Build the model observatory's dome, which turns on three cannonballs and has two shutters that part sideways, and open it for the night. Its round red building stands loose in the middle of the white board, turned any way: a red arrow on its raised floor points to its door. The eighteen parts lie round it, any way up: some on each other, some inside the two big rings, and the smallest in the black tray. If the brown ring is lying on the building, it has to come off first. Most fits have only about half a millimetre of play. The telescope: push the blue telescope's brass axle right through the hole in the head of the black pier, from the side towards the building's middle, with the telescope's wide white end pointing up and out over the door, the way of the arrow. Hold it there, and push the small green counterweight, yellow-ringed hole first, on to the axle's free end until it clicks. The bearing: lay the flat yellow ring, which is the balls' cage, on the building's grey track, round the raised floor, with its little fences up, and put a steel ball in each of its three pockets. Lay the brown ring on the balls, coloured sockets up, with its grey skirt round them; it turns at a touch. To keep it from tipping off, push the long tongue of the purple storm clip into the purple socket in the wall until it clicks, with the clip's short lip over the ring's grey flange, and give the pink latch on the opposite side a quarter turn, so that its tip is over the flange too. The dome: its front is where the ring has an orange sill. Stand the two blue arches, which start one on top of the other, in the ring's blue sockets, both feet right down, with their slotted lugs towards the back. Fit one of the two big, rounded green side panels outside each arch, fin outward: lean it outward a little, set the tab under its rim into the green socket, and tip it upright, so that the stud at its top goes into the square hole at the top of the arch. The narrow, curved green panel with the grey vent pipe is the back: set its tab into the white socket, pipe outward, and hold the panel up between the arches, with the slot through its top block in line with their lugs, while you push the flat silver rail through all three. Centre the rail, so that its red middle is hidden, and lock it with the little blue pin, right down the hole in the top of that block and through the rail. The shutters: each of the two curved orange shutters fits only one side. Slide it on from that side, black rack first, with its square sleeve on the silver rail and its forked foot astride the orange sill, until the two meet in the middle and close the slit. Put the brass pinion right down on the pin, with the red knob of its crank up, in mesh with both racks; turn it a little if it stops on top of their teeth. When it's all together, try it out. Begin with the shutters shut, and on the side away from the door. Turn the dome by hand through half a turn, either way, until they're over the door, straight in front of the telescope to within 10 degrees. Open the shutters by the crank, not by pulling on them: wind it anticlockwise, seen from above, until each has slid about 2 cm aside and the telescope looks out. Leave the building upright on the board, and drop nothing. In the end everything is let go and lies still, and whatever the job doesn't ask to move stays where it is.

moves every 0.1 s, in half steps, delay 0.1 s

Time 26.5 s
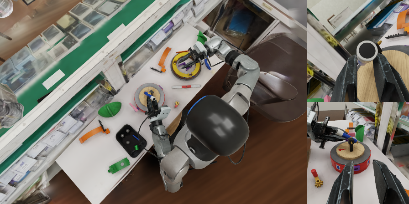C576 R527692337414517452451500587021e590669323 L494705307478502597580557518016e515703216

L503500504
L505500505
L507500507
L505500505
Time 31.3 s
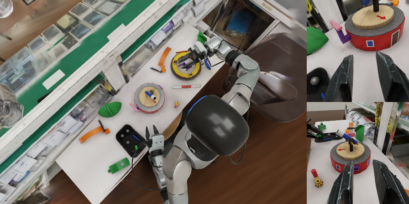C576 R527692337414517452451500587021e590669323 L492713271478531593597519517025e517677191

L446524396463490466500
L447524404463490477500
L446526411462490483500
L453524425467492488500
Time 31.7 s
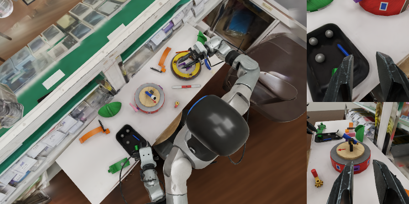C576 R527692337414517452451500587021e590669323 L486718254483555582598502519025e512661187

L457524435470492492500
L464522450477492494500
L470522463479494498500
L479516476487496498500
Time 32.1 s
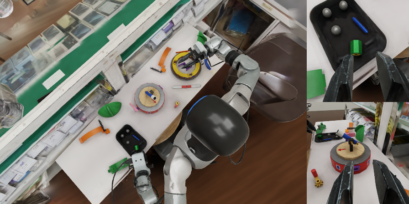C576 R527692337414517452451500587021e590669323 L481721245484567572597499523025e509656187

L486510482492498502500
L487506486494498503500
L490504490
L490504490
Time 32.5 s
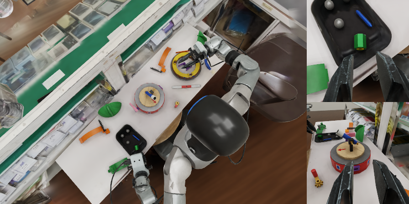C576 R527692337414517452451500587021e590669323 L480722243484570570597499524025e509655187

L490504490
L490502492
L493500495
L497500496
hold
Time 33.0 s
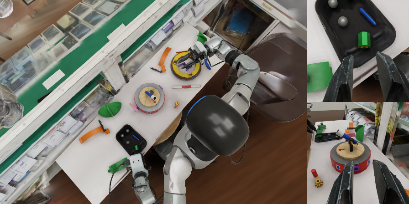C576 R527692337414517452451500587021e590669323 L478723243483570569597500524025e508655187

hold
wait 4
L498510513498500498500
L498516523496500499500
L501520526493498497500
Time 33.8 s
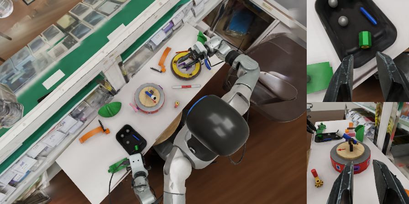C576 R527692337414517452451500587021e590669323 L478723243483571568597501523025e508656188

L504520520495498497500
L503518516
L502514512
L501510506
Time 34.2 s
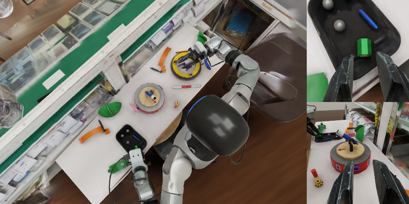C576 R527692337414517452451500587021e590669323 L478726247483573567597501523025e504659188

L501510506
L500510508
L498512511
L500512510
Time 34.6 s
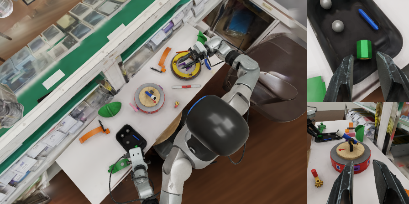C576 R527692337414517452451500587021e590669323 L478728248483573567597501523025e503661189

L501508506
L502506502
L502504500
L502504500
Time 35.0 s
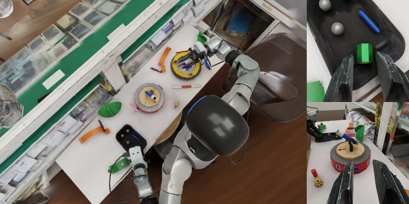C576 R527692337414517452451500587021e590669323 L477728249483572567597501524025e502662189

L502504500
L502504500
L502504500
L504504499
L502502498
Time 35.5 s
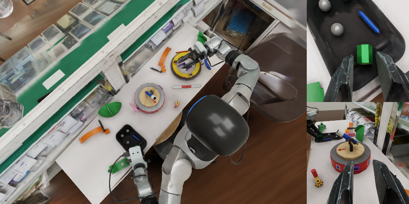C576 R527692337414517452451500587021e590669323 L477729249483572567597501524025e502662189

L502502498
hold
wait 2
L502502498500500500476
L502502500500500500476
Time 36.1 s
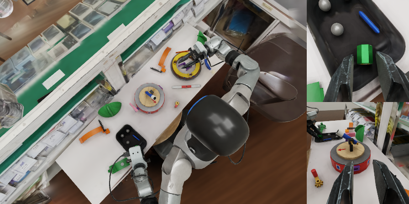C576 R527692337414517452451500587021e590669323 L477729249483572567597501524021e502662189

L500500498500500500483
L500500498500498500483
L500500498500498500483
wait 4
L500486500
L500470500
L499456504
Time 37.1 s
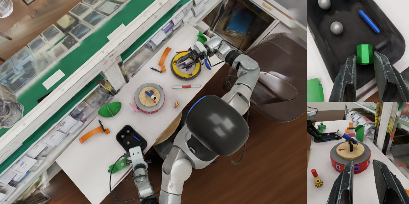C576 R527692337414517452451500587021e590669323 L478729248483574565597500525018e503661189

L493444518507502505490
L490456524509504506490
L492472522509504504490
L494482520509504502490
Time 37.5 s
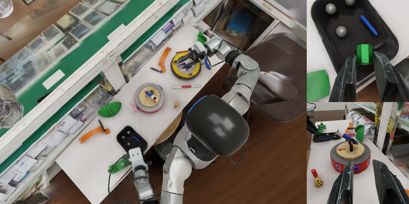C576 R527692337414517452451500587021e590669323 L478723247483575563597500525018e504655188

L495486517509502502490
L495488515507502503490
L495488515507502503490
L496488513507502503490
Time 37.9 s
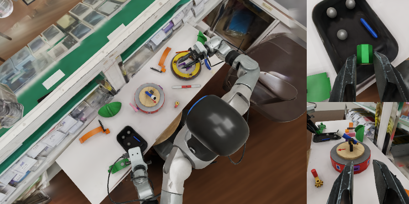C576 R527692337414517452451500587021e590669323 L478723247483575564597500525018e503655189

L496490509505502503490
L499496506
L498498502
hold
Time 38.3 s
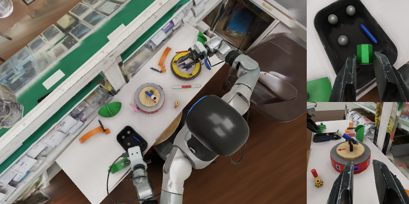C576 R527692337414517452451500587021e590669323 L477721249483573566597501524018e503655189

hold
hold
R496496491511496506508 L498480513508504500490
R493492483521492514508 L497460525516510501490
R476488462540486527505 L491434557534522506490
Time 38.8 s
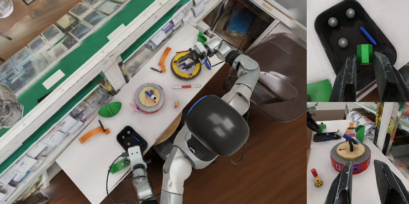C576 R526692337414517451450497586026e590670323 L477720250484571568598500522018e503656189

R459484447550482535500 L485420580546532507490
R448482433557480540500 L485412592549540511490
R448482431559480542500 L487412592545542514490
R446482431561480541500 L493420579533540514490
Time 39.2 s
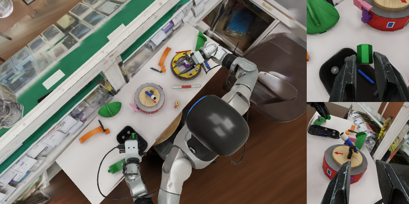C576 R520690328416515448446463576029e589672322 L475706265497551586600503501018e499658190

R446482431561478541500 L494428566525536512490
R446484431562478539500 L497440549514528510490
R446486431562480539500 L496442544510524510490
R446486431562480537500e462540495 L498454531505518507490
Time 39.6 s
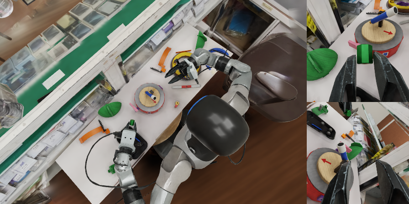C576 R510687317419515443452427549029e584677322 L475694276515539591597512479018e489660195

R446486433562480537500e456542492 L497462525503512506490
R446486439562482537500 L492476514
R446488441564484537500 L491484508
R443490438564482537500 L493490503
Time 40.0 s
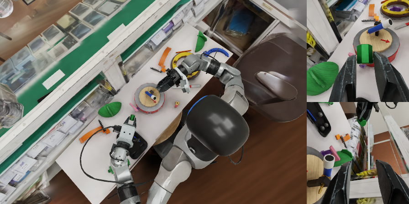C576 R500685305422519440467407514029e576683322 L476690280521538590595514472018e486658198

R443490438564482535500 L493490503
R448492441559482531500 L493490503
R453496444552484529500 L493490503
R458498449543486522500 L494494503
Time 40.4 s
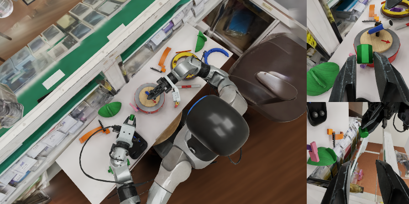C576 R491683295424525440487404476029e566686321 L476689280521538590595514472018e486658198

R460502451536488520500 L496496503
R466502460525490514500
R471504465516492509500
R483502477507494503500
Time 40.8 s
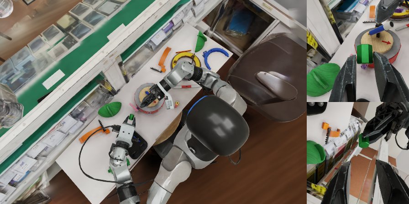C576 R484684289425530441498410457029e558687320 L475688280521537590595515472018e486658198

R493500485
R498496488
R498496488
R500494488
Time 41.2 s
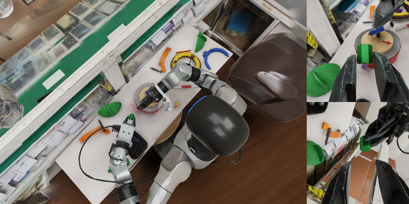C576 R482685288425531441499411455029e556687319 L475688281521537590595515472018e486658198

R500494488
R500494492
R501496494
R501496496
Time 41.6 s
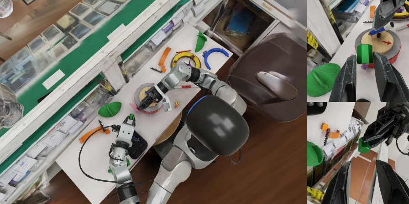C576 R482685287426531441499411455029e556687319 L475688281521537590595515472018e486657198

R501496496
R500498498
hold
hold
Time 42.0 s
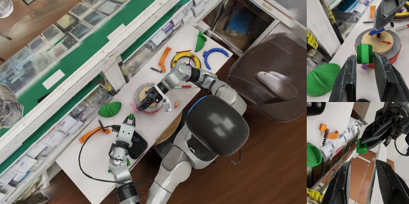C576 R482684286426530440500411455029e555687319 L475688281521537590595515472018e486657198

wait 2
R488506490
R480510481498500502500
R476512480
R484510493
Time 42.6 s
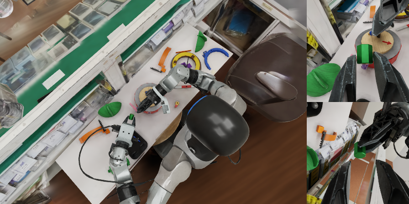C576 R480684284426529439502410456029e554688318 L475688281521537590595515472018e486657198

R487510494
R487508494
R486508492
R491506496
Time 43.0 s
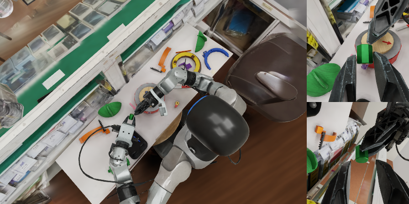C576 R478686282426529439501410456029e552689317 L475688281521537590595515472018e486657198

R493504495
R491502496
R491504494
R489504494
